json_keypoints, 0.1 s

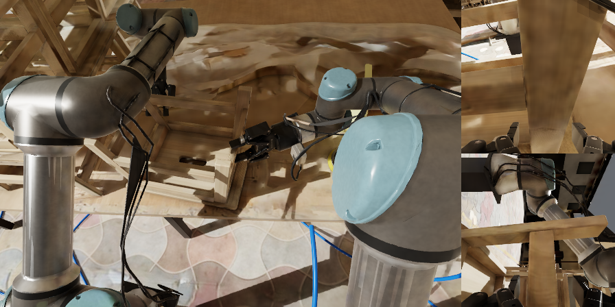R 430 136 171, -51 86 0, 0 0 100, 66. L 590 452 89, -74 -11 -66, 1 99 -17, 65. Camera 77 -3 761, 50 21 -84, 22 -97 -11
{"right": {"points": [491.6, 33.3, 170.9, 430.0, 136.4, 128.1, 430.0, 136.3, 214.0]}, "left": {"points": [679.1, 465.1, 168.0, 590.1, 493.9, 81.7, 589.4, 410.2, 96.3]}}

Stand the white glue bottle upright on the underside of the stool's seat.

{"right": {"points": [500.2, 19.4, 175.5, 438.3, 122.3, 132.8, 438.8, 122.3, 218.9]}, "left": {"points": [691.1, 466.7, 177.8, 601.9, 495.8, 91.6, 601.2, 411.5, 106.3]}}
